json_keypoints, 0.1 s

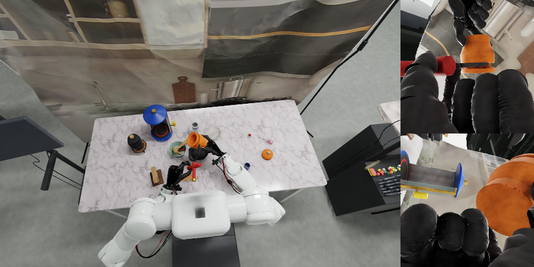R 420 -36 244, -3 83 56, -96 -18 21, 60, tips -17 -115 208, -21 -188 196, -12 -132 120, 20 -127 119, 24 -145 107. L 273 37 266, 16 -98 10, 94 18 30, 21, tips -10 141 207, -4 164 191, -15 134 118, 3 130 109, 11 131 104. Camera -125 -11 1367, 48 -2 -88, -9 -100 -3
{"right": {"points": [423.8, -135.0, 176.7, 458.1, -28.3, 235.2, 381.5, -42.7, 252.1], "thumb": [-16.7, -115.2, 208.0], "index": [-21.2, -187.6, 196.0], "middle": [-11.7, -132.1, 120.1], "ring": [20.0, -127.0, 119.2], "little": [24.1, -144.7, 107.2]}, "left": {"points": [254.5, 154.5, 254.5, 292.2, 40.1, 272.5, 254.0, 32.9, 260.4], "thumb": [-10.2, 141.1, 207.4], "index": [-4.5, 164.4, 191.3], "middle": [-14.8, 134.2, 117.7], "ring": [3.3, 130.1, 109.5], "little": [11.0, 131.3, 104.2]}}

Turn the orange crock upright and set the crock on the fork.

{"right": {"points": [423.2, -135.1, 175.7, 437.2, -32.2, 238.7, 401.9, -38.8, 246.6], "thumb": [-17.0, -115.0, 208.1], "index": [-21.2, -187.7, 196.0]}, "left": {"points": [255.8, 153.5, 254.0, 283.3, 37.3, 269.1, 264.5, 33.8, 263.2], "thumb": [-10.9, 141.1, 207.5], "index": [-4.7, 164.8, 191.5]}}
